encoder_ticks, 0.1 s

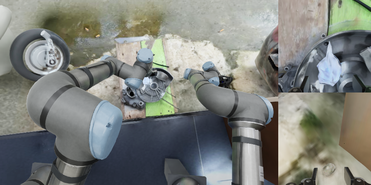R joints -100 -194 -46 -65 40 132, 526 -733 64, -49 -69 -53, -82 58 1, 47. L joints -113 -158 -80 -38 86 -35, 563 -100 251, -12 -3 -99, 21 -98 0, 74. Camera 342 -102 1192, 13 4 -99, 6 -100 -4
915,-155,1522,1308,2505,3546,47,766,250,1135,1621,3026,1651,74

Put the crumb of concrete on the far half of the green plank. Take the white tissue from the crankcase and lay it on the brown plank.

891,-192,1555,1337,2489,3512,47,762,198,1157,1652,3026,1645,74
